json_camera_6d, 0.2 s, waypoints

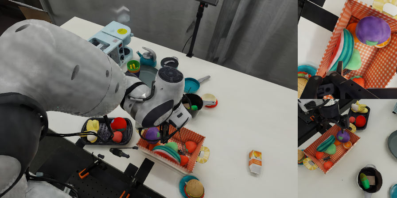R 59 134 772, -1 58 81, 4 -81 58, 86. Camera 871, 0 -60 -80
{"arm": {"position": [0.059, 0.134, 0.772], "rotation": [-0.999, -0.037, 0.019, 0.042, -0.811, 0.584], "gripper": 0.086}}

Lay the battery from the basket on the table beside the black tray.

{"arm": {"position": [0.097, 0.149, 0.768], "rotation": [-0.978, 0.169, -0.123, -0.209, -0.780, 0.590], "gripper": 0.086}}
